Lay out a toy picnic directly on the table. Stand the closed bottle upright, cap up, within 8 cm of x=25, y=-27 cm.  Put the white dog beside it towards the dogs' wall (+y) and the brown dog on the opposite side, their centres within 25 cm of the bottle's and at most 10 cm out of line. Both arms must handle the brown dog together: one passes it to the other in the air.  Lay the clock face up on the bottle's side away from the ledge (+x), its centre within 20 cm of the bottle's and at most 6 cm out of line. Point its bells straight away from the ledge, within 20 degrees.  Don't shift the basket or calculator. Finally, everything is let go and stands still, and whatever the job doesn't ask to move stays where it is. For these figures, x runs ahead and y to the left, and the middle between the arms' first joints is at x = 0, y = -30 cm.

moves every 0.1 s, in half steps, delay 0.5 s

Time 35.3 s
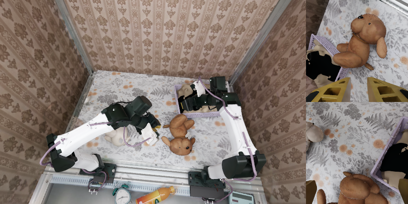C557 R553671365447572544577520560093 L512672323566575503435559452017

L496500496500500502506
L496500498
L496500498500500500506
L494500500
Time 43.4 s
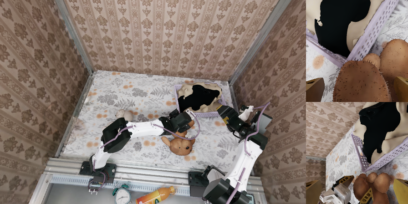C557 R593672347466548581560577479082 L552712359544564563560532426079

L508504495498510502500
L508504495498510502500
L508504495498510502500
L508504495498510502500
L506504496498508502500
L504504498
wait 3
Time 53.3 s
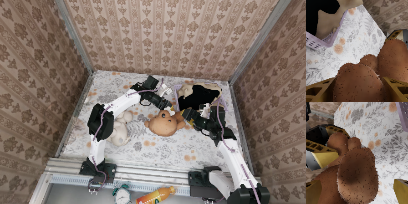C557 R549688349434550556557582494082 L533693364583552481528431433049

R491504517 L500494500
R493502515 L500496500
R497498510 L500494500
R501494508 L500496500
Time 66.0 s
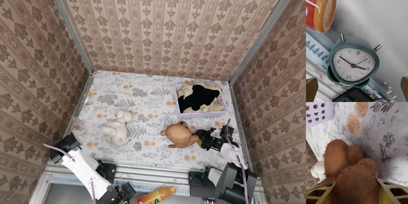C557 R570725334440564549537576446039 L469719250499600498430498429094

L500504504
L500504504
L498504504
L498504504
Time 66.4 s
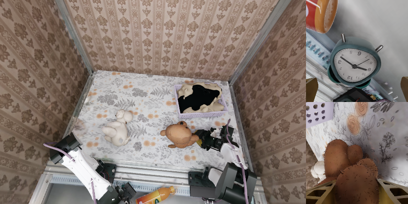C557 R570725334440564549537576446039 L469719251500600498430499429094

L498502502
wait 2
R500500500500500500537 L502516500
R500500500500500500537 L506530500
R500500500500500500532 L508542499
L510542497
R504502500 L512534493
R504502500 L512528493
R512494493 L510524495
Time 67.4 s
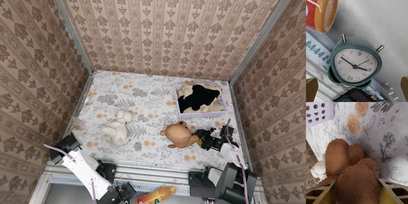C557 R570725334440563549536576446058 L469720251499600499430499429094

R521484486 L508524497
R529470480 L506524500
R533456479504496494500 L506526500
R531448480508492493500 L506526500
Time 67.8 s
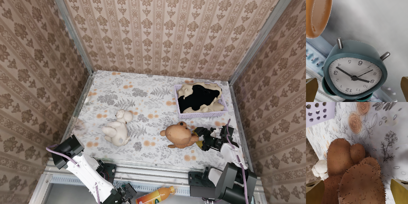C557 R570724334439563549536576447075 L469727251498600500430499429094

R528450474508490493500 L508526499
R526452474506490496500 L508524499
R524454476504488496500 L508524499
R515466483502488498500 L506516500
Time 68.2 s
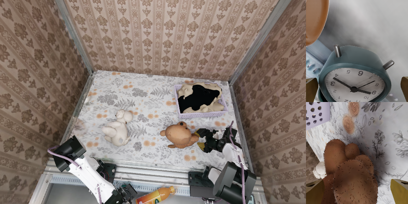C557 R574724331440564549533575443075 L469730250499600500430499429094

R511470491502488498500 L506514502
R512474497502490500500 L506512502
R516474503502492498500 L504512502
R516476505504494498500 L504510502
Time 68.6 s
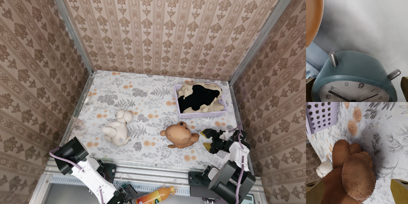C557 R580717328442564551534575444075 L469734250499600500430499429094

R514478503504494498500 L504508502
R512480505 L504506504
R513480509 L502506504
R513480511 L502504504
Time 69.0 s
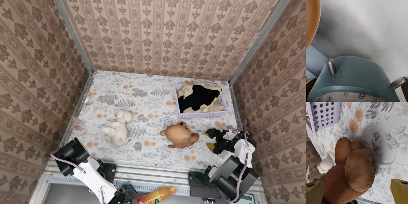C557 R583714327441564549535575444075 L470736250499600499430499429094

R511482507 L500504504
R506486504 L500504504
R502488502 L500502506
R502488502 L500502504
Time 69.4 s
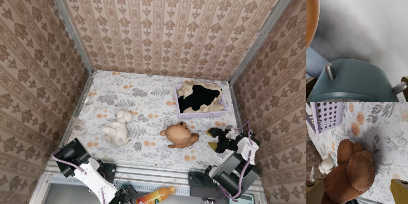C557 R586713328440563549535576445075 L470737250500600499430499429094

R502488502 L500502504
R502488502 L500502504
R502488502 L500502504
R502488502 L500502504
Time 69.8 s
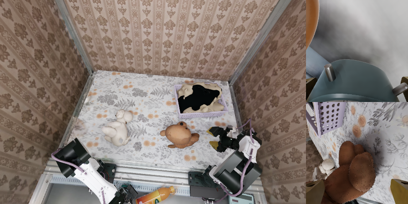C557 R587712329440563549536576446075 L470737250500600499430499429094

R502490502 L502502504
R500494500 L502502504
hold
hold
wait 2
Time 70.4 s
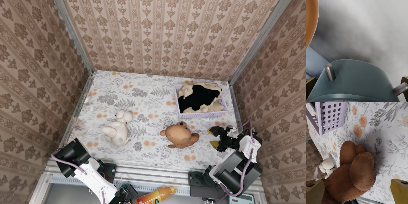C557 R587711329440563549537576446075 L470738250500600499430499429094

R500484504507498491500 L500500502502502500460
R501470508515494483500 L500500500500502500460
R497450510524492472500 L500500500500502500460
R493434511531488463500 L500500500500502500460
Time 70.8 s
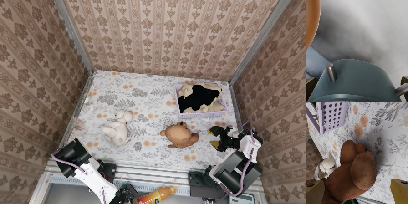C557 R587710329440563549537576447075 L470738250499600499430499429094

R485428507535488461500 L500500500500502500460
R482428505535486461500
R478432500535486461500 L500476500
R476432498535484461500 L500452500
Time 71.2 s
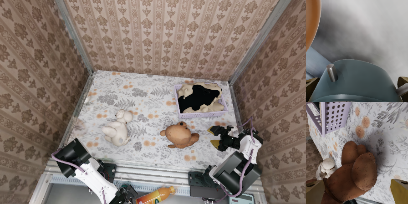C557 R588708330442564551540577449075 L470738250500600499430499429086

R474442496531484463500 L500422500
R473452494526486468500 L502394500
R475460494524486470500 L500380500
R486474497518492475500 L491406509
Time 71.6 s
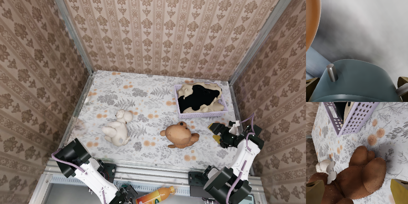C557 R586696331450563560556576467075 L470738250500600499430499429086

R486474497518490475500 L486416531504502504490
R482474495520488472500 L486418551506504506490
R477466494524486470500 L494404559504504504490
R488472497520490472500 L495418544
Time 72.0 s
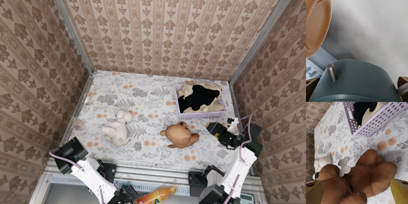C557 R580687330454560566568571484075 L472729249501600498429499429086

R488474497522490472500 L494442557500510502490
R484476495522488472500 L492464575502512504490
R475474494524484472500 L497468591502512504490
R486476499522488474500 L491472571500514502490
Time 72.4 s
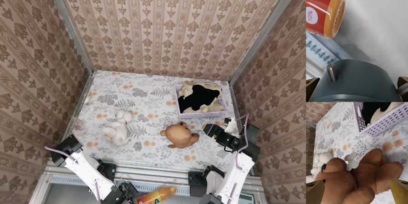C557 R576683328453558567574567494075 L473719252500600499430499429086

R488474499526488476505 L489478569500518502490
R486472497528486474505 L492484575500518504490
R478472496530482474500 L495486587500518504490
R484474499528486476500 L489488567500518504490
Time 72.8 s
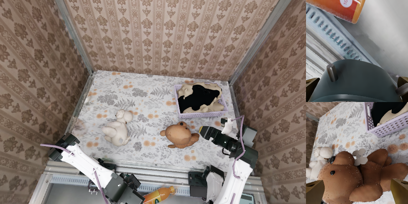C557 R570680326451557567579561505075 L476712262501600499430500429086

R486474501528488478500 L489488561500522502490
R486472501530488478500 L491486567498522502490
R480470498534482477500 L494486581498518502490
R488472503531488480500 L492486559498516502490
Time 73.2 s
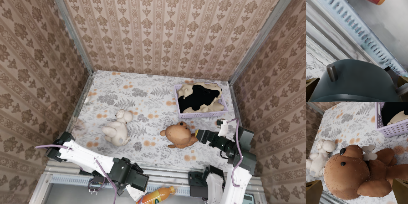C557 R565677322448555566581556517079 L479711274501600499428500430086

R490474505531488482500 L498486554498520502490
R486476501533486481500 L507484560498522500490
R480472496537482481500 L514484577498518500490
R486474501533488485500 L517480559498518498490
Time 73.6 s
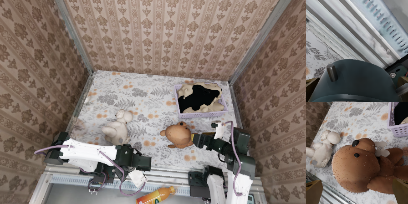C557 R560676318443554562581550531079 L480711287500600500426501433086

R488478505531490488507 L520480557498520496490
R487482507531488488507 L521480563498520494490
R480482500531482488500 L526480578498516494490
R487484507527490492500 L523482560500514494490
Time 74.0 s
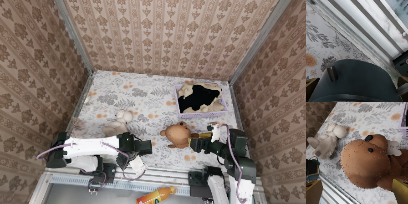C557 R555675315438553558579544543079 L480712299498600500423499436086

R488486507527490492500 L529482560500516494490
R484488503530488494500 L527482566500518494490
R478490498532484494500 L530480582500516494490
R484490505528490496500 L523482564500514494490
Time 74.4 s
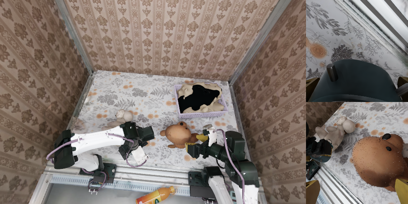C557 R550674310433552553574537557086 L481711311497600500421497439086

R487488511528492498505 L525482562500514494490
R485488511526492500505 L525482566500516494490
R478490502528484500500 L526482580500514494490
R480488504526488500500 L519484561500512496490
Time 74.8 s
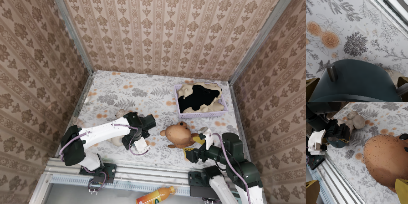C557 R547673306428551546566531568086 L484711322496600499418497443086

R480488506528490502500 L521484559498512496490
R478490504528488502500 L523486562498514496490
R474492500526484504500 L526486576498512496490
R479488510525492506500 L514488553496510498490
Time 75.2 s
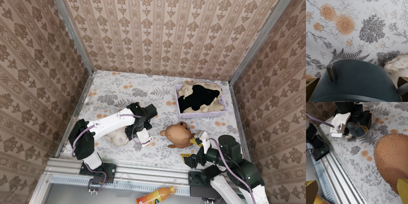C557 R543674301424551539557526577090 L487711335497600499416498446086

R477490508525492506500 L519496545494510500490
R474492500525486506500 L527504542494512500490
R469496494525482506500 L536512555494512500490
R474492506523490508500 L525510540494508502490
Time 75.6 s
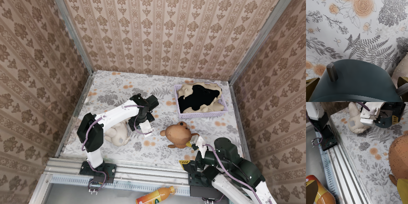C557 R540676296420552529546522586090 L490712347499600501413500450086

R470496500523488506506 L527514534492508503490
R465502495522484504506 L532518530494508500490
R463506489520480504500 L537522531494506500490
R459520485520478500500 L532534526494504502490
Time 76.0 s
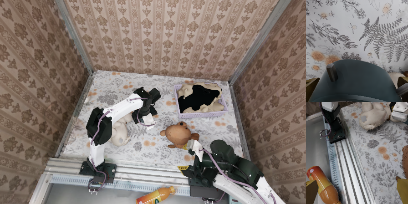C557 R537677291418554519534518592090 L495714358500600502412501453086

R452530480520474496500 L530538524494504500490
R451542468519470492500 L523532516494504500490
R452546470517472493500 L519526513
R459530487516484501500 L515512507
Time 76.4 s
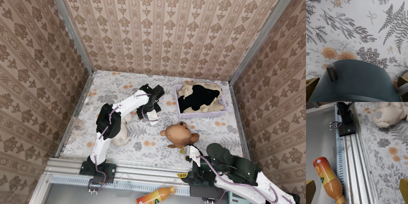C557 R535680285417555508519514597095 L501719367500600501410500457086

R463534489516486499500 L515510507
R464540481518484497500 L517514509
R466536481516484499500 L515516507
R470544480518484497500 L512524505
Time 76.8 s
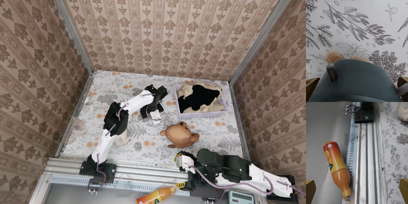C557 R531687277423563492499511599095 L505728371497600499409497458086

R473540484518486499500 L508524501
R474540480516484499500 L506526500
R477536484516486501500 L504526496
R477530490514490505500 L504524496
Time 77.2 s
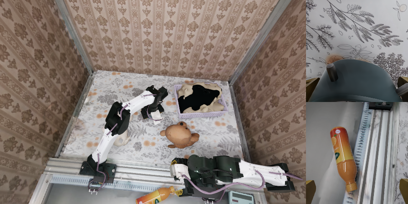C557 R530695270432571483485509598095 L506730372498600499409498459086

R475522492515492509500 L504520496
R476518496513496509500 L504516496
R474514498513498511500 L504514496
R474510502511500511500 L502512494
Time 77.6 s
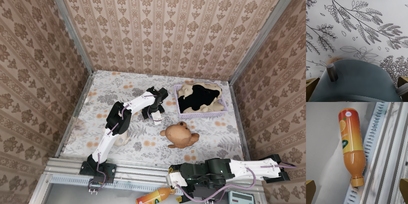C557 R530703265443579477473508596095 L506734373498600500409499459086

R476510502511500511500 L502510494
R476512502509500511500 L501508492
R478514500511498511500 L502506494
R478512500509500511500 L502506494
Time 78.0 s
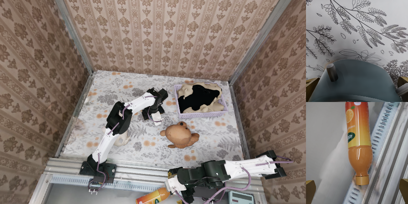C557 R531708262448582476466507594095 L507736373499600500409499459086

R476506502509500513500 L501506492
R474502506507504513500 L499506492
R473502508507504515500 L499506492
R473502508507504513500 L499504492
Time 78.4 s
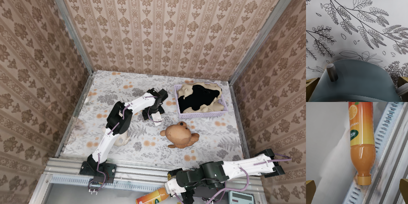C557 R531709260451583475463506593095 L507737373499600500409499459086

R473502508507504515500 L502504494
R475500508507506513500 L502502494
R475500508507506515500 L502502494
R475500510507506515500 L502502494
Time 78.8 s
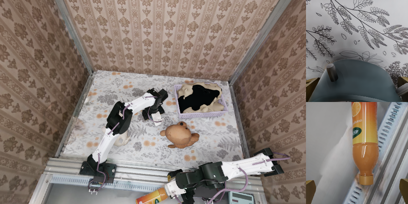C557 R531710259452584475461506592095 L507737373499600500409499459086

R475500508507506515500 L502502494
R475500508507506515500 L502502494
R475498508507506515500 L502502494
R475498508505506516500 L502502494
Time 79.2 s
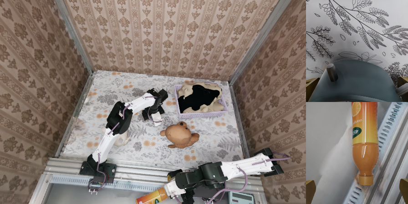C557 R531711259453584475461505592095 L507737373499600500409499459086

R475498508505506516500 L502502494
R475498508505506514500 L502500494
R475500508505506514500 L502500494
R475498508505506516500 L502500494
